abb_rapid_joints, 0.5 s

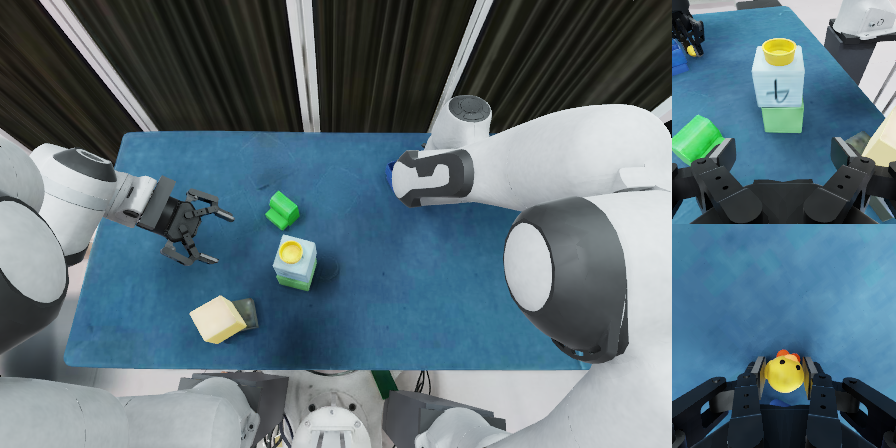R joints 7 28 2 -126 -2 153 88, 542 -160 24, -1 0 -100, -84 54 1, 33. L joints 10 7 20 -145 -43 104 114, 333 274 141, -12 -81 -58, -99 14 0, 85. Camera 113 16 870, 36 4 -93, 11 -99 0
T_ROB_R: MoveAbsJ [7.4,27.9,1.9,-125.9,-2.2,153.4,88.4], vmax, fine, tool0;
T_ROB_R: g_MoveTo 33.1;
T_ROB_L: MoveAbsJ [9.8,6.9,20.4,-144.9,-43.5,103.7,113.6], vmax, fine, tool0;
T_ROB_L: g_MoveTo 84.6;

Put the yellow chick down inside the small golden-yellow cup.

T_ROB_R: MoveAbsJ [9.9,11.9,3.2,-132.8,-1.1,144.6,90.9], vmax, fine, tool0;
T_ROB_R: g_MoveTo 0.3;
T_ROB_L: g_MoveTo 84.5;
